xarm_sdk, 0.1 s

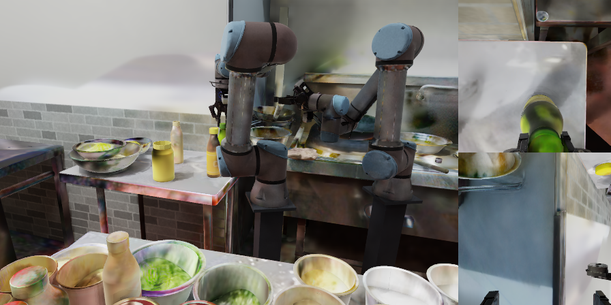R 331 137 363, 81 58 0, -58 81 0, 88. L 370 399 234, 1 0 -100, -43 -90 -1, 33. Camera -1080 583 539, 95 -14 -29, -14 -99 1
right.set_servo_cartesian([330.9, 136.8, 362.8, -44.8, 89.8, -9.3])
right.set_gripper_position(850)
left.set_servo_cartesian([370.3, 398.8, 233.8, -179.7, -0.5, -25.4])
left.set_gripper_position(325)

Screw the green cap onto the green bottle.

right.set_servo_cartesian([330.8, 136.8, 362.9, -40.3, 89.8, -4.8])
left.set_servo_cartesian([370.5, 398.7, 233.6, -179.6, -0.5, -25.4])
left.set_gripper_position(0)
